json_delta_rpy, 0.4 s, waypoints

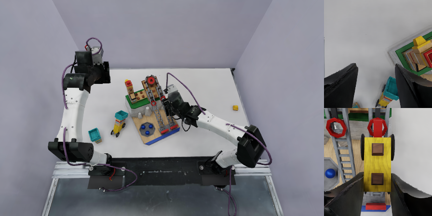R 301 -42 166, 73 35 -58, 44 -90 1, 31. L 382 296 329, 80 -2 -60, -2 -100 0, 56. Camera -173 14 950, 51 -2 -86, -1 -100 1

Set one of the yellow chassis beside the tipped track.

{"right": {"position": {"x": 4.2, "y": 0.8, "z": -12.1}, "rotation": {"roll": 2.3, "pitch": -2.7, "yaw": -0.7}, "grip": 0.19}, "left": {"position": {"x": 0.3, "y": -0.3, "z": -0.1}}}
